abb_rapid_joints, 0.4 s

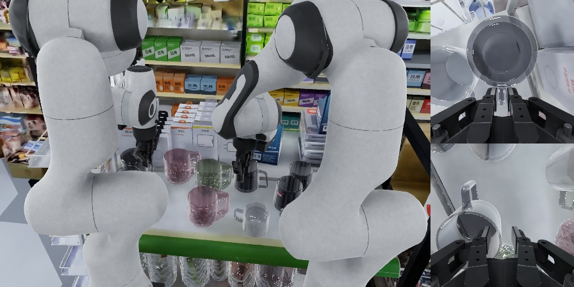R joints 15 14 9 -138 -1 149 89, 437 -26 80, -6 1 -100, -94 34 6, 30. L joints 14 7 -7 -146 7 155 -116, 455 289 91, 2 4 -100, 95 -31 0, 13. Camera -472 -45 838, 81 10 -58, 12 -99 0
T_ROB_R: MoveAbsJ [15.2,13.7,9.0,-138.2,-0.6,148.6,89.4], vmax, fine, tool0;
T_ROB_R: g_MoveTo 30.1;
T_ROB_L: MoveAbsJ [14.5,7.4,-7.1,-146.4,7.5,155.0,-116.0], vmax, fine, tool0;
T_ROB_L: g_MoveTo 12.9;

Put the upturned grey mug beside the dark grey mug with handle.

T_ROB_R: MoveAbsJ [15.2,14.0,8.8,-139.2,-0.8,151.4,89.3], vmax, fine, tool0;
T_ROB_L: MoveAbsJ [14.2,9.4,-6.6,-146.4,8.9,157.7,-117.5], vmax, fine, tool0;
T_ROB_L: g_MoveTo 0.0;
